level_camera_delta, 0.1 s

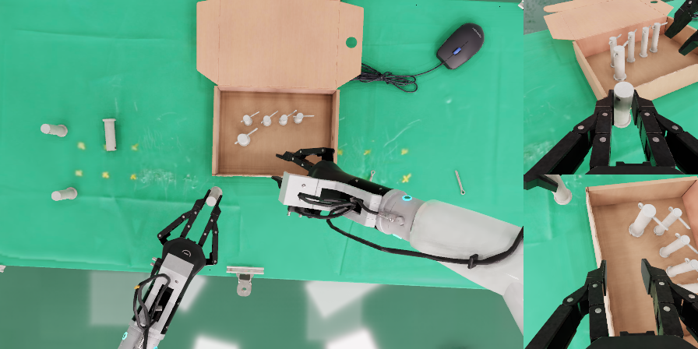R 23 783 -19, -59 77 22, 19 -14 97, 37. L -104 789 -77, 40 35 85, 90 6 -44, 19. Camera 871, -1 100 -4, 100 1 0

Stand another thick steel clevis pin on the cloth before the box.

R549491494515458477474 L571502483493497497481
